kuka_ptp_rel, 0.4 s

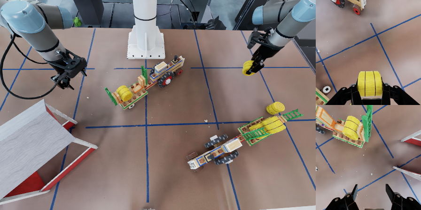R joints 43 -75 117 -96 118 -3, 423 -319 170, -1 0 -100, 86 -51 0, 84. L joints -52 -73 -120 -110 -124 67, 351 557 160, 0 1 -100, -90 44 0, 61. Camera 803 5 700, -42 7 -90, 6 100 5

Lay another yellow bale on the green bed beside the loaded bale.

R: GRIP(84.4)
L: PTP_REL {A1 0.85, A2 -12.96, A3 -8.29, A4 20.78, A5 0.29, A6 -11.01}
L: GRIP(51.0)
